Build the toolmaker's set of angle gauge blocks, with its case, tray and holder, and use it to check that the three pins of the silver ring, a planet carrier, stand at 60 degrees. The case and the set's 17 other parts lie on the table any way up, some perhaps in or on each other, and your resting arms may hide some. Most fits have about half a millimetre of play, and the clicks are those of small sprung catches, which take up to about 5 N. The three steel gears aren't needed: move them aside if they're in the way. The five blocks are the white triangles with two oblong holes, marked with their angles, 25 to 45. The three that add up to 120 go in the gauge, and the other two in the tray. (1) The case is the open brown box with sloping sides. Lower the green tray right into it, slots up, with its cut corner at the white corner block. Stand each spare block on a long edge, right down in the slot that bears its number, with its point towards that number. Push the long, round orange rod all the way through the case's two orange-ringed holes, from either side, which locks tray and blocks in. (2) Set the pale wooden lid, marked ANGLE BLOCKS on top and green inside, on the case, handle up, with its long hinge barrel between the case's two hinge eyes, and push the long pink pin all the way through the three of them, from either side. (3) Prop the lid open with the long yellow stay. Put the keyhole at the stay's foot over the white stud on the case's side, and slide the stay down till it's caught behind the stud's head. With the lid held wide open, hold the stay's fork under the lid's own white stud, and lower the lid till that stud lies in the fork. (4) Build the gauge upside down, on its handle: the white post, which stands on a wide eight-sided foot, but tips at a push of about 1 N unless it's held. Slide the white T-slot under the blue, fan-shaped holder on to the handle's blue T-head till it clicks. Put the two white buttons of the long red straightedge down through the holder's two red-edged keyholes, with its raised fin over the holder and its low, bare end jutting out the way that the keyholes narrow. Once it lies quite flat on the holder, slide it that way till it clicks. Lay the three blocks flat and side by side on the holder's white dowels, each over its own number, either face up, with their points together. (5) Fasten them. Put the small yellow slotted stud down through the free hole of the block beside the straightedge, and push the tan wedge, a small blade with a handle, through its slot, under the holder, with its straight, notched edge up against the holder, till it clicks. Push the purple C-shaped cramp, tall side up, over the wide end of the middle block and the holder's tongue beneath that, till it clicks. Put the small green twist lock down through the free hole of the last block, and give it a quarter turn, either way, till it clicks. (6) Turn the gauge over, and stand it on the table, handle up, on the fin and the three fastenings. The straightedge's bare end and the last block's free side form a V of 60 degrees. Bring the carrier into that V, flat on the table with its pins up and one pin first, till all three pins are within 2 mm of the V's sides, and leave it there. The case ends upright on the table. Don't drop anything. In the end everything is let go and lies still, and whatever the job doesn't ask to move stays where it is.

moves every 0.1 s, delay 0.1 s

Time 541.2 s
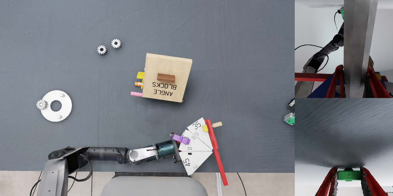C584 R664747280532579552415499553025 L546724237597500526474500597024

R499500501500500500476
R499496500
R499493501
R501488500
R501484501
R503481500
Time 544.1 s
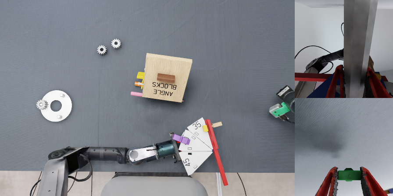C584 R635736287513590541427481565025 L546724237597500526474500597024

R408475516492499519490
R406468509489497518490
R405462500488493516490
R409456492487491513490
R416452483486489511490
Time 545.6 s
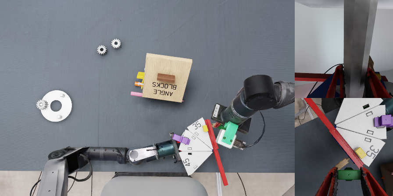C584 R559683248491592463407506536025 L546724237597500526474500597024

R498489491499495497490
R498496497
hold
hold
hold
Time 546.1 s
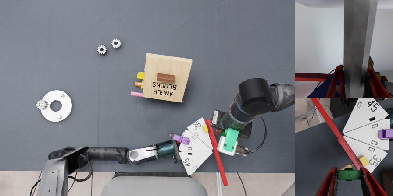C584 R559681245495592462406508532025 L546724237597500526474500597024

hold
R493506496498497501490
R478520485492490503490
R460536468485483506490
R448544453480478509490
R451540447480478509490
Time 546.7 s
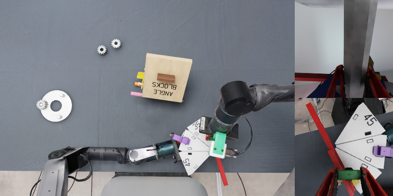C584 R547690237497586448401505514025 L546724237597500526474500597024

R465527457485484507490
R482514477492492504490
R494505492497498501490
R498502499
hold
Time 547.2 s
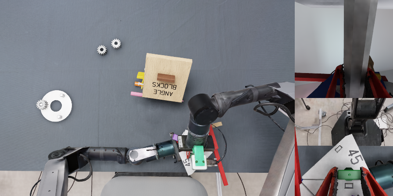C584 R538697226501578437400500500025 L546724237597500526474500597024

hold
R499502501
R499503501
R499503501
R500503501
R500503502
R500503502501501500490
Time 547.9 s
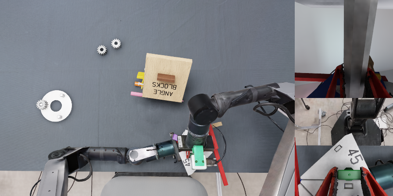C584 R538698226500578437400500500025 L546724237597500526474500597024

R500502501
R500502500
R500502501
R500503501
R500503501
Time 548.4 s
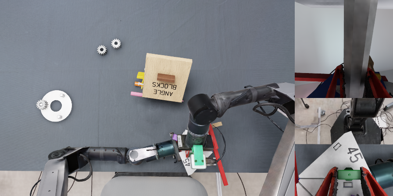C584 R538699226500579438400500500025 L546724237597500526474500597024

R500503500
R499503501
R499502501
hold
hold
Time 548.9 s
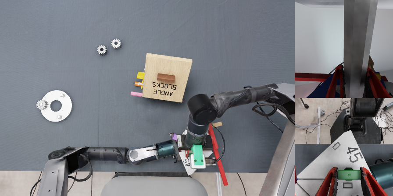C584 R537700226499578438400500500025 L546724237597500526474500597024

hold
R500501501
R500502500
R501502499
R501501498501499500490
R501502499
R500503501500500500490
R500504501
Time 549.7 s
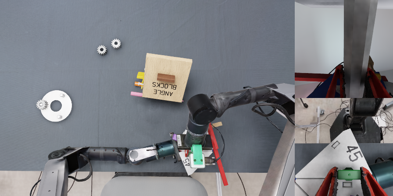C584 R537701226499579438400499500025 L546724237597500526474500597024

R500504500
R500504500
R500504500
R500504500
R501504500
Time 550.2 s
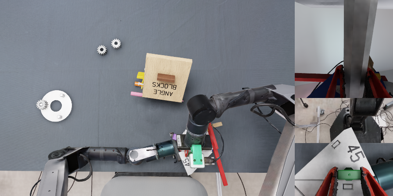C584 R537703226499579438400499500025 L546724237597500526474500597024

R501504500
R501503500
R500503500
R500503500
R500503500
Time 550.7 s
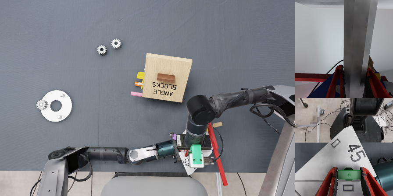C584 R537704226499579438400500501025 L546724237597500526474500597024

R500503500
R500503500
R500503500
R500502500
hold
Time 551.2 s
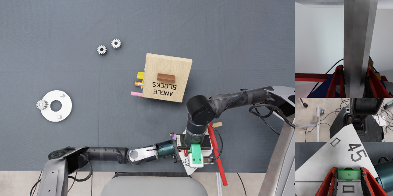C584 R537706226499579438400500501025 L546724237597500526474500597024

R501502500
R501503500
R500503500
R500503500
R500502500
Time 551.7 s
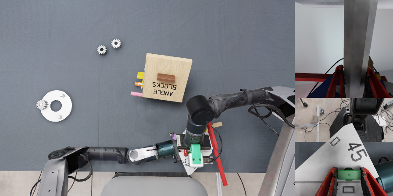C584 R537706226499579438400500501025 L546724237597500526474500597024

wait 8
R501502501
R501503501
R500503500
R500503500
R500503500
R501503501
R501503501
R500503501
R500503500
R500503500
R501503501
R501503501
R501503500
R500503500
R500503500
R500503501
R500501500502507500490
R501500500502515499490
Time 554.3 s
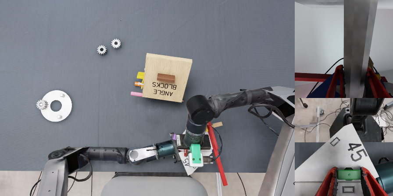C584 R537706226499578438400501503025 L546724237597500526474500597024

R501501500502519500490
R501501500501519501490
R501501501501519501490
R501501501501520501490
R500501501501520501490
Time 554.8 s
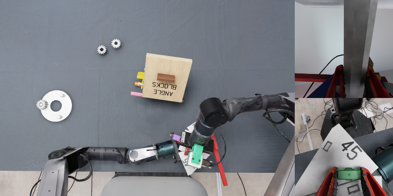C584 R537706226480579443406501535025 L546724237597500526474500597024

R500501500501519501490
R501501500500519501490
R501501500500519501490
R501501499500519501490
R502500499501519501490
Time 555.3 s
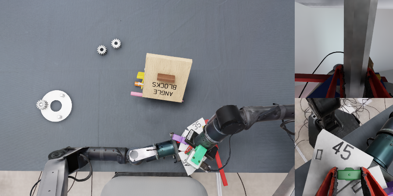C584 R537706226461579453423500563025 L546724237597500526474500597024

R502501499500511501490
R502501499500503500490
hold
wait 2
R501500500500508499490
R501501500500516498490
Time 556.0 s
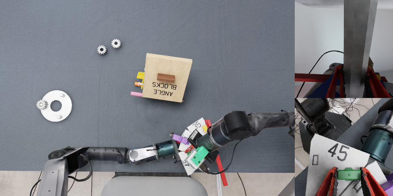C584 R537706226455579459432500573025 L546724237597500526474500597024

R501501500501519500490
R502500500501518501490
R503500500500519500490
R503500499500519500490
R503500499500518500490
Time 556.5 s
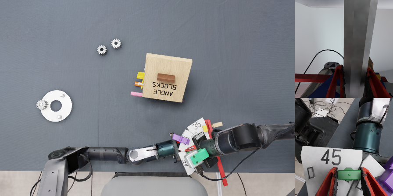C584 R536706226444579476460499592025 L546725237597500526474500597024

R503500499500519500490
R503500499500519500490
R503501498500518500490
R503501498500518499490
R504501498500518499490
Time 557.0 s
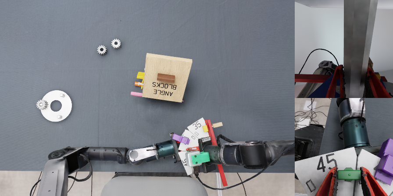C584 R536706226439579497493498600025 L546725237597500526474500597024

R503501498499510499490
R504501498499503499490
R503501499
R503501498
R503501499
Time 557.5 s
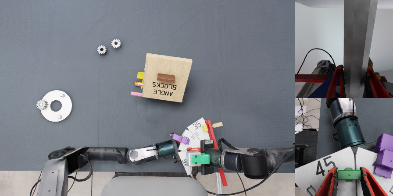C584 R537706227438579502501498600025 L546725237597500526474500597024

R503501498
R503501499
R503500499
R503500500
R502501500
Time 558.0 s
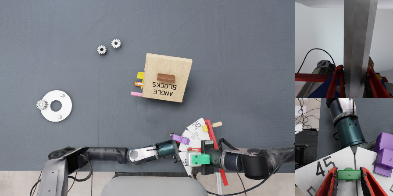C584 R537706226439579502501498600025 L546724237597500526474500597024

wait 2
R502501500
R502501500
R502500500
R502500500
R502501500
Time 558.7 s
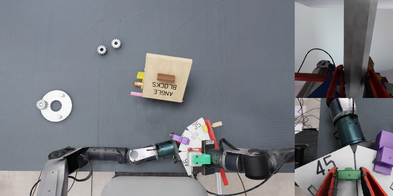C584 R538706226439579503502498600025 L546724237597500526474500597024

hold
hold
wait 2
R500500500500499500514
R500500500500499500511
R499500500500500500508
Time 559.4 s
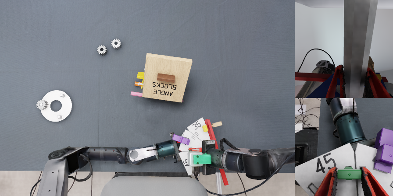C584 R539707226440580502502499600035 L546724237597500526474500597024

R497498500
R497498500
R497498500
R499495499
R502491498
R504488498
R504487501
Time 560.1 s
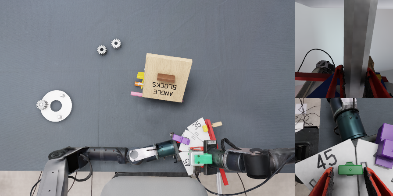C584 R540706226441581501502500600035 L546724237597500526474500597024

R505485501502499503500
R505483501502499503500
R505485502
R504485502
R504484501
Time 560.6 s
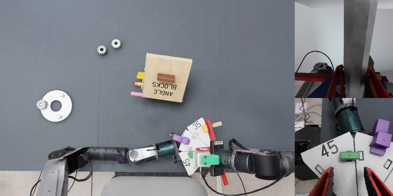C584 R544702226441581501502500600035 L546724237597500526474500597024

R503485501
R500489502502500502500
R497493501502499502500
R496495500502499503500
R496495500501499503500
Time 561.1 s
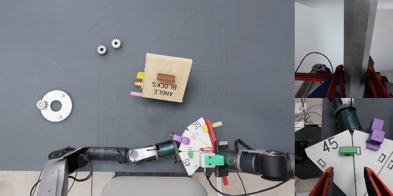C584 R546699226441581502502500600035 L546725237597500526474500597024

R496495500
R496495500
R497497500
R498498500
hold
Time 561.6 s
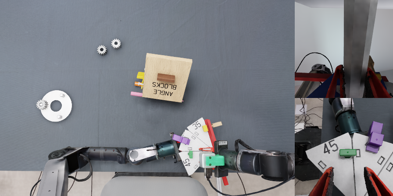C584 R545698226440580502502499600035 L546725237597500526474500597024

hold
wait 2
R497504500
R494507501
R493509500498500499500
R493509499
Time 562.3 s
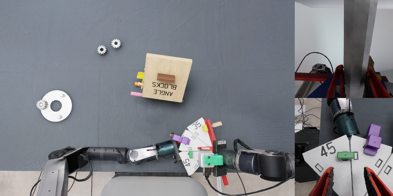C584 R544699227439579502502498600035 L546725237597500526474500597024

R494508499
R494507500
R495507500
R496507501
R496507500
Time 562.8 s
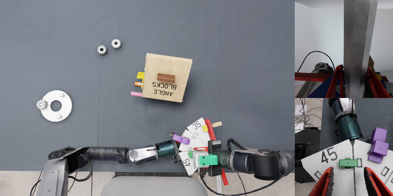C584 R541702226439579501500499600035 L546725237597500526474500597024

R497506501498501499500
R498505500
R498505501
R498505501
R498505501
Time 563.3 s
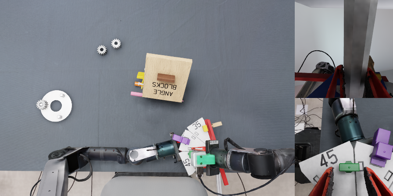C584 R540703226439580501501500600035 L546725237597500526474500597024

R498505501
R498504501
R499504501
R499504501
R499505501
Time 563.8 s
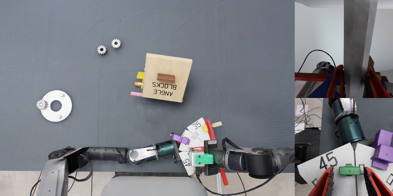C584 R539704226439580501501500600035 L546725237597500526474500597024

R498505501
R499504501
R499504501
R499504501
R499504501
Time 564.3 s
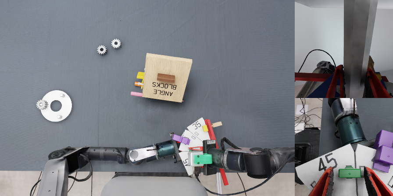C584 R538705226439580501501500600035 L546725237597500526474500597024

R499504501
R499505502
R499504501
R500503501
R500502501
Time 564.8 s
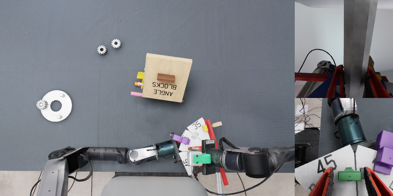C584 R538706226440580501501500600035 L546725237597500526474500597024

R500502501
R500502501
R500502501
hold
hold
hold
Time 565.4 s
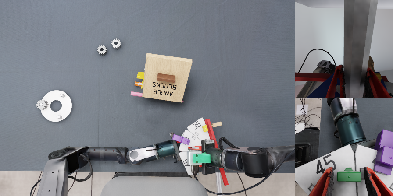C584 R538706226440580500501500600035 L546725237597500526474500597024

hold
R500500500500500500465
R500500500500500500465
R500500500500500500476
R501500500500500500476
R501500500500500500476
R500500500
R499500500
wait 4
R499500500500500498490
R499500500500500497490
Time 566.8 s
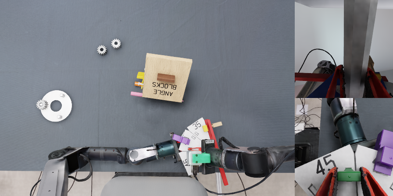C584 R537706226440580500502501600025 L546725237597500526474500597024

R499500500501499496490
R499500500501500496490
hold
hold
hold
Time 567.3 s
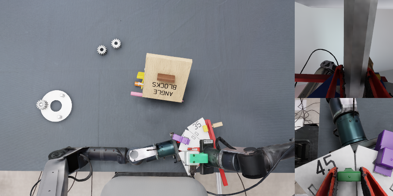C584 R537706227444583501501500600025 L546725237597500526474500597024

hold
R500500500500500500516
R500500500500500500516
R500499500500500500513
hold
hold
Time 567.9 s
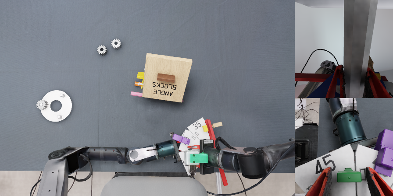C584 R537707227444583501502500600039 L546725237597500526474500597024

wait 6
R503496500
R505493500
R507490502
R508489502
R509488502
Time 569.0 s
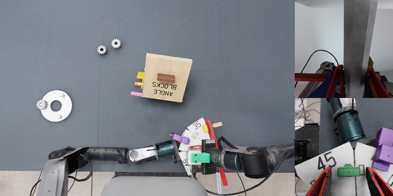C584 R539704227444583500502501600039 L546725237597500526474500597024

R509487502
R510486502
R508488502
R508488503
R509487501
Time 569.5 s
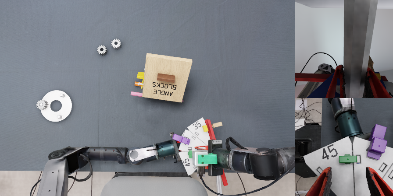C584 R543698227444583500502501600039 L546725237597500526474500597024

R510486502
R508489503
R510492504
R513494504
R516495506
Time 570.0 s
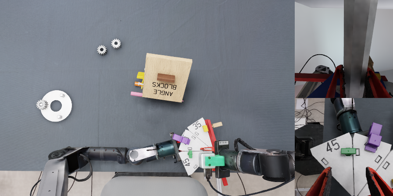C584 R547694226444583499500501600039 L546725237597500526474500597024

R517496508
R517496508
R516496507
R511497506
R511497505
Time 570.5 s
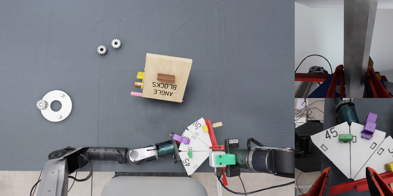C584 R554692228444583500501501600039 L546725237597500526474500597024

R513497504
R516497505
R517496505
R517496505
R517496506
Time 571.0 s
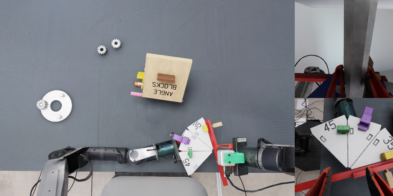C584 R560691229444583500500501600039 L546725237597500526474500597024

R512498504
R512498504
R514497503
R516496505
R516496505
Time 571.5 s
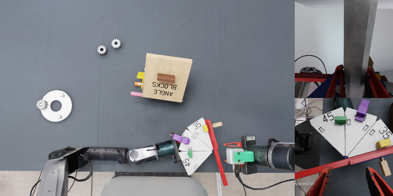C584 R565690230444583500500501600039 L546725237597500526474500597024

R515497504
R514497504
R512497503
R510497503
R510498502
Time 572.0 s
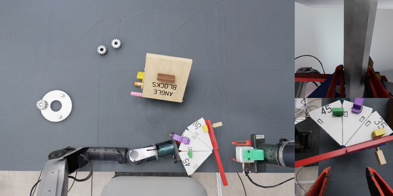C584 R571688231444583500501501600039 L546725237597500526474500597024

R509498503
R509498502
R508498502
R507498502
R507498502
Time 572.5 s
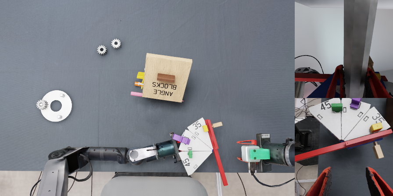C584 R574687232444583500501500600039 L546725237597500526474500597024

R506498502
R506499502
R505499501
R505499501
R505499501
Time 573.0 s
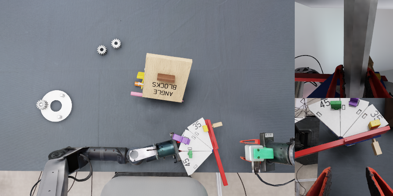C584 R576687232444583500501500600039 L546725237597500526474500597024

R504499501
R504499501
R504499501
R504499501
R504499501
